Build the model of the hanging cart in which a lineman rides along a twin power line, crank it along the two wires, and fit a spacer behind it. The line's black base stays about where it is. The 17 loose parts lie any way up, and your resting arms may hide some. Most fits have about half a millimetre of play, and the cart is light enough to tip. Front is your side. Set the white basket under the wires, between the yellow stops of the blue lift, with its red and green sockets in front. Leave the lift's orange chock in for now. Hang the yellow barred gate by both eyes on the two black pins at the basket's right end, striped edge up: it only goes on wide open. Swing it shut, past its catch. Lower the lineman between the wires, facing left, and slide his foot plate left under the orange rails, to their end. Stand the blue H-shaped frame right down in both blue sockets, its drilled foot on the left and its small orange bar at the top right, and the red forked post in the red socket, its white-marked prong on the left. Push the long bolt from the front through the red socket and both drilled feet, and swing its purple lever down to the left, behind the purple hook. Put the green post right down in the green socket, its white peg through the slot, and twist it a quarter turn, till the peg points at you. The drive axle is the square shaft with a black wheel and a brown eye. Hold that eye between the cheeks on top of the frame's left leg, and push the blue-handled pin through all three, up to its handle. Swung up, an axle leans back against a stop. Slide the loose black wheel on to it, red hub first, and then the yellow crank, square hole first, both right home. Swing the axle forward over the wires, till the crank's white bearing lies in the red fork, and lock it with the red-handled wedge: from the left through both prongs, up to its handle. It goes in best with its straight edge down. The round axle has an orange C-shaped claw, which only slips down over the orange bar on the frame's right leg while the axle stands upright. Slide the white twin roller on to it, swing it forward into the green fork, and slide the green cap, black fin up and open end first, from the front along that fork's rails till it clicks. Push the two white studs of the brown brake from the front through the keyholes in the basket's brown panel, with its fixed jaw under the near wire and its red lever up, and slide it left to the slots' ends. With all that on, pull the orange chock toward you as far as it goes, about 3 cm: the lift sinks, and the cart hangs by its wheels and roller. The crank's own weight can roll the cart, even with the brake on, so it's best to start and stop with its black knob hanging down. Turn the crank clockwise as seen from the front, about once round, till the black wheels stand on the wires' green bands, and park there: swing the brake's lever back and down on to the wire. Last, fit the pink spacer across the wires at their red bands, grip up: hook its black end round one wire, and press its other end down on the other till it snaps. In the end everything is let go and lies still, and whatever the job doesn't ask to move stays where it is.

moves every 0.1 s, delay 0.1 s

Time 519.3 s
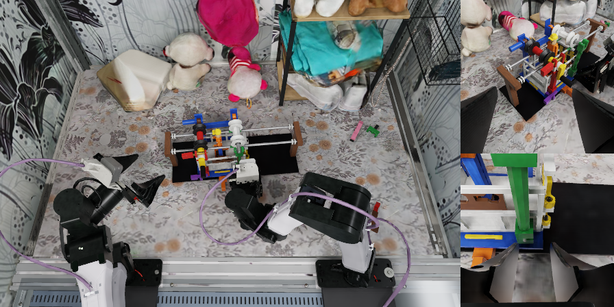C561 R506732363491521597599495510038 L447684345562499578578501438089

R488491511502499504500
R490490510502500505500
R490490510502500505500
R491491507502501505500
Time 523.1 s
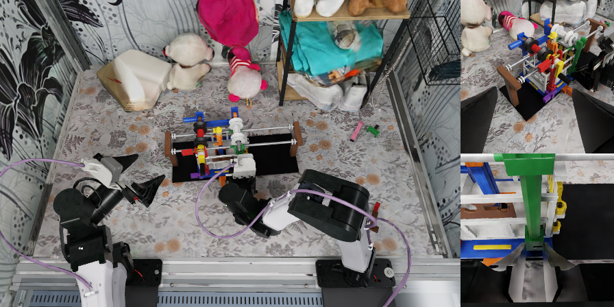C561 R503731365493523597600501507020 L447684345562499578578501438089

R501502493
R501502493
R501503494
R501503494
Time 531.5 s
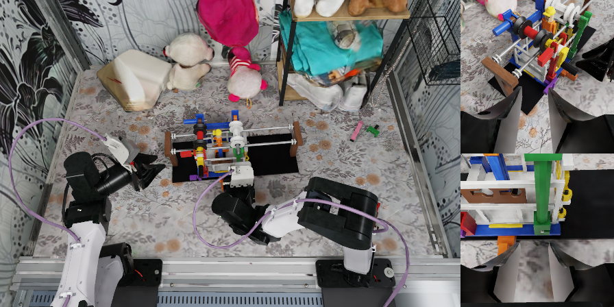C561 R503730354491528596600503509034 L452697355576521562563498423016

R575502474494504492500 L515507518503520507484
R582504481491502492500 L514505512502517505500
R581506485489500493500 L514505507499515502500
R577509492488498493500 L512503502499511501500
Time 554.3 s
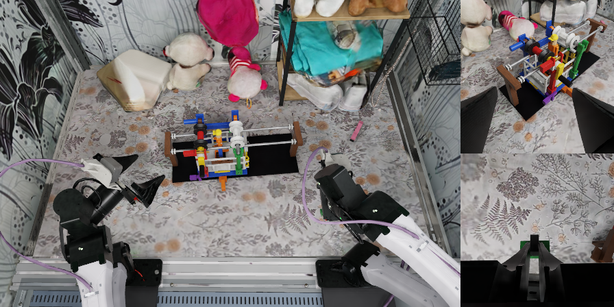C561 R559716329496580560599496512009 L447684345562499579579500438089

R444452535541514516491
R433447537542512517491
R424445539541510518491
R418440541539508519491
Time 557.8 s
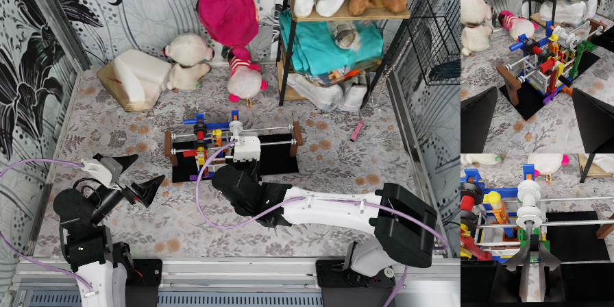C561 R504697359495525597600501505009 L447684345562499578579500438089

R492503501499496500491
R492504500499496500491
R493504500499497500491
R493504500499497500491
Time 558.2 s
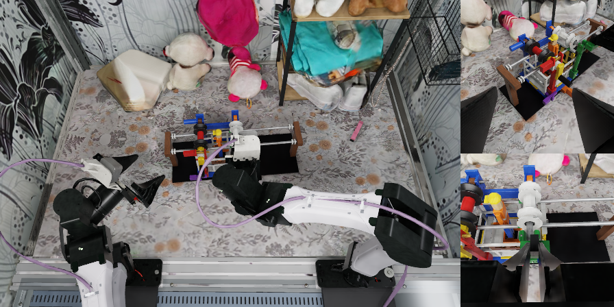C561 R504697359494525597600501506009 L447684345562499578579500438089

R494504500
R495504500
R497504501
R498504501
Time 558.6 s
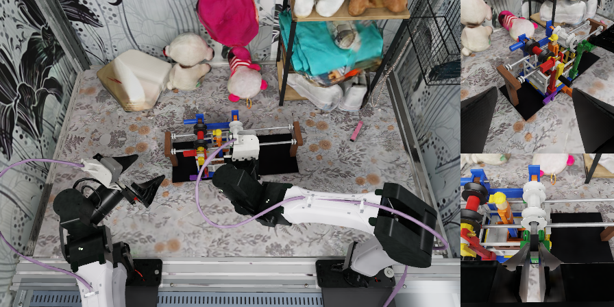C561 R503698359492526596600502508009 L447684345562499578579500438089

R500502500
hold
hold
hold
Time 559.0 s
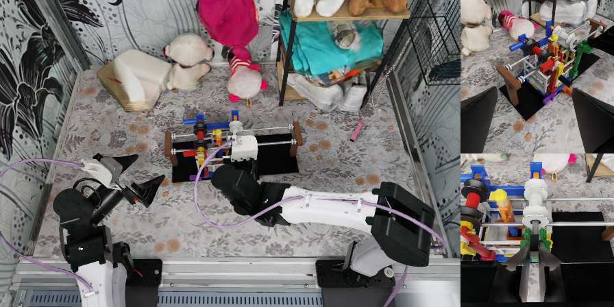C561 R502698359491526596600501509009 L447684345562499578579500438089

R501499501
R501499502
R500499503
R500500504
R499500504
R499502504
R498502504
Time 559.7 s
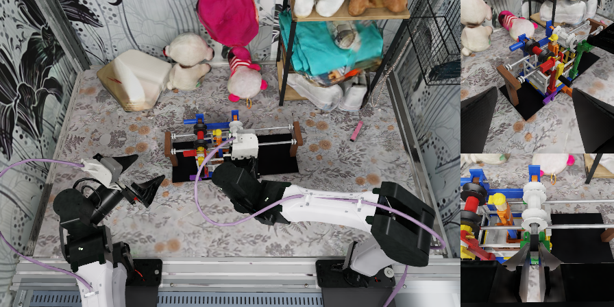C561 R503698361492526596600501508009 L447684345562499578579500438089

R498502504
R498502503
R498501502
R498501501
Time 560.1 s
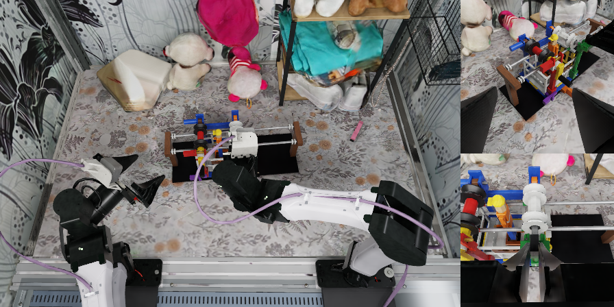C561 R503698362492526596600501508009 L447684345562499578579500438089

hold
hold
hold
hold
hold
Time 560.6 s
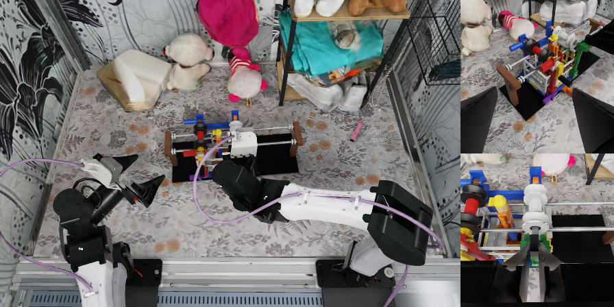C561 R502698362492526596600501508009 L447684345562499578579500438089

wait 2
R501501501
R500501502
R500501504
R500501505
R500501506499500499491
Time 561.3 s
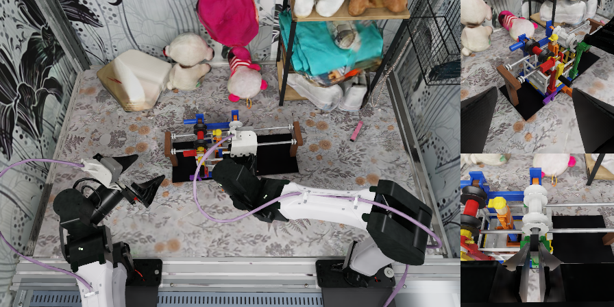C561 R502698363492526596600501508009 L447684345562499578579500438089

R500501507
R500501506
R500501505499501499491
R500501504
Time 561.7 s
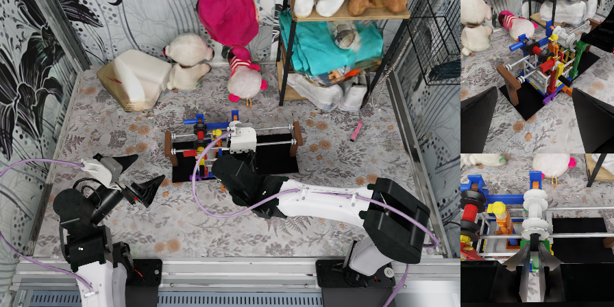C561 R502698365492526596600501508009 L447684345562499578579500438089

R500501504
R501501503
R501501503
R501501503
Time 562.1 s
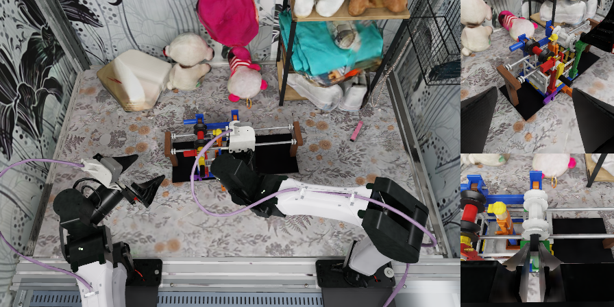C561 R502698365493527596600500508009 L447684345562499578579500438089

R501501503
R501501503
R501501502
R501501502
R501501502
R501501502
R501501502
R501502501
R501502501
R501502501
R501502502
R500501503
R501502504
R501502505
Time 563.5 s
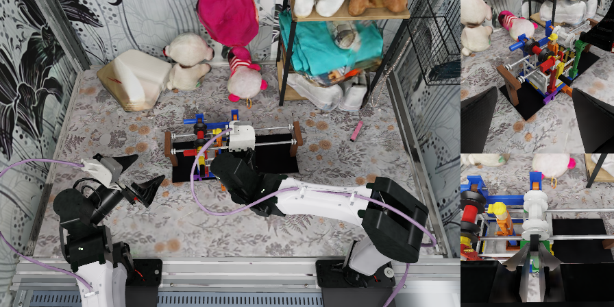C561 R502698365493527596600500508009 L447684345562499578579500438089

R501503504
R501503503
R501504503
R501504503
R501504503
R501504502
R501504502
R501504502
R501504502
R501504502
R501504503
R501504503
R501504502
R500503500
R499503497
R500503498499500500515
R500503498499500500515
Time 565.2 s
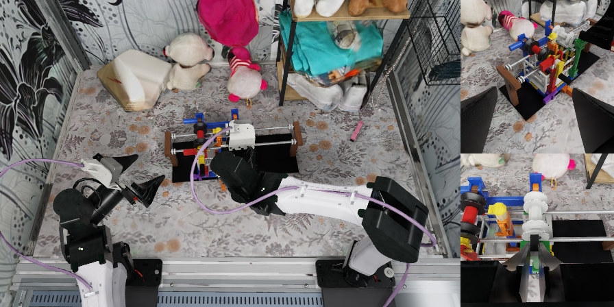C561 R502697366493527596600500508009 L447684345562499578579500438089

R500503498499500501514
R499500495
R497498493
R497498494
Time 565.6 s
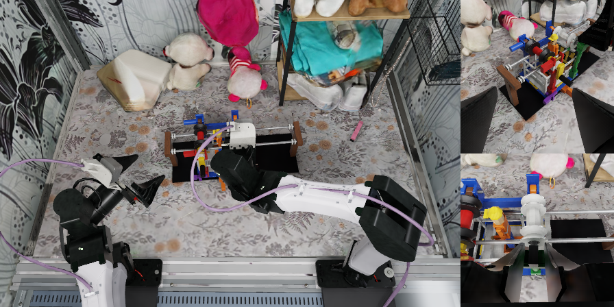C561 R502698367494527596600500506023 L447684345562499578579500438089

R499498495
R500497496500499499500
R501495496
R503490497500500498500
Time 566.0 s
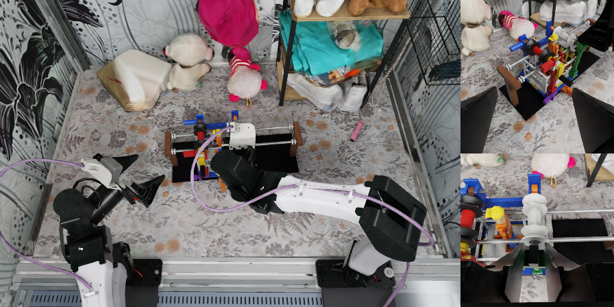C561 R502698367493527596600501507023 L447684345562499578579500438089

R505485499500500497500
R505479500
R505475501
R510476499499500497500
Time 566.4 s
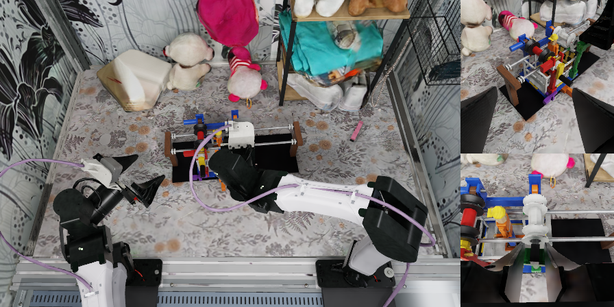C561 R502696366493529596600499507023 L447684345562499578579500438089

R514480497497500495500
R527490489489500496500
R538498483482500499500
R557506474473503503500
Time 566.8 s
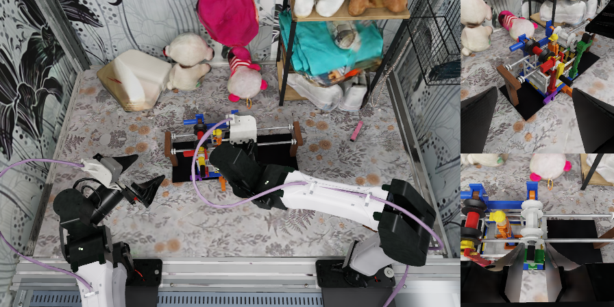C561 R504691364493533594600498508023 L447684345562499578579500438089

R571512468466506506500
R575519462460507508500
R574525457457507509500
R569532455455507510505
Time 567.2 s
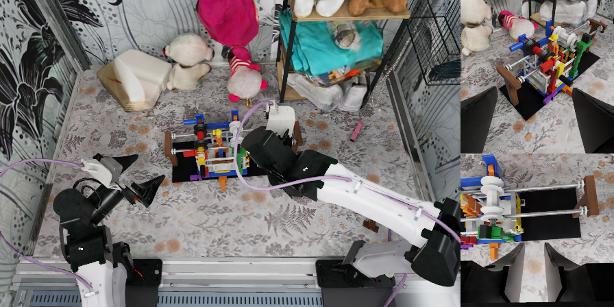C561 R524690358495557582600508501023 L447684345562499578578500438089

R563535454454506512505
R559537456456505512512
R557537457457503512508
R555539457459502511514
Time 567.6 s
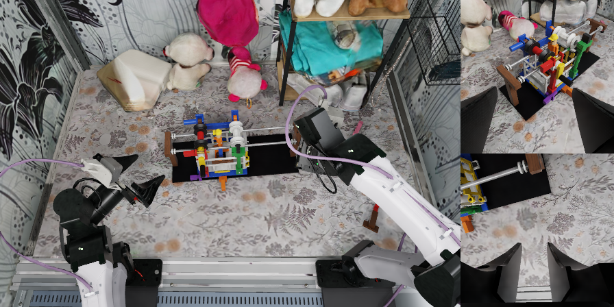C561 R547696350496583556597517481033 L447684345562499578578500438089

R555542457459500510508
R558547457458501508514
R562550458456501508508
R563551458456503509514
